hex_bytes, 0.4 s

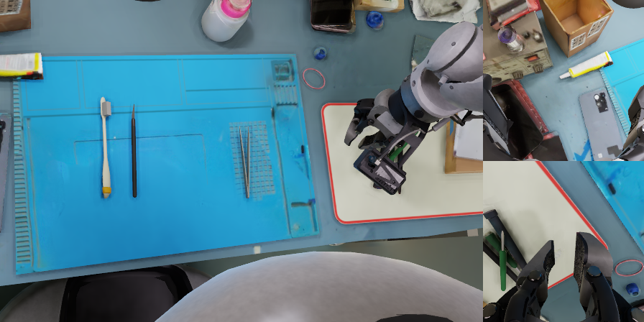R 472 795 194, -12 97 -20, -84 1 55, 20. L -158 633 205, 19 58 79, 97 1 -23, 121. Camera 852, 32 93 17, 95 -33 0

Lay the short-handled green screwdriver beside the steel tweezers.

5F35D97937A580C94FD61800800800800800800000
